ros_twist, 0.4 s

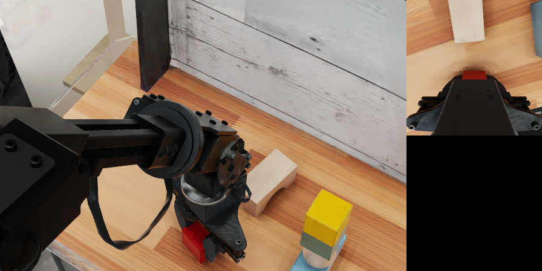R 254 -17 22, 0 0 -100, -34 -94 0, 29. Camera 16 -159 609, 47 28 -83, 52 -86 0

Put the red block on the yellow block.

twist: {linear: {x: -0.001, y: -0.008, z: 0.081}, angular: {x: 0.00, y: 0.00, z: 0.09}}
gripper: {position: 0.000}
